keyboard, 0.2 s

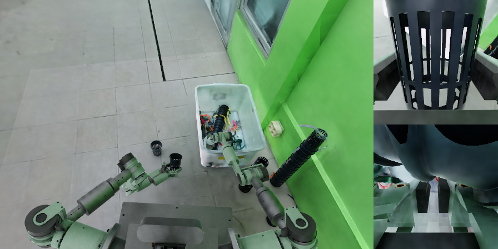R 158 1435 785, -12 94 33, -10 32 -94, 9. L -26 1348 598, 77 23 59, 63 -34 -70, 65. Camera 1482, 2 83 56, 100 -3 0

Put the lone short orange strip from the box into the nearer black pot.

R> d2 r2 w1 x9 L> x2
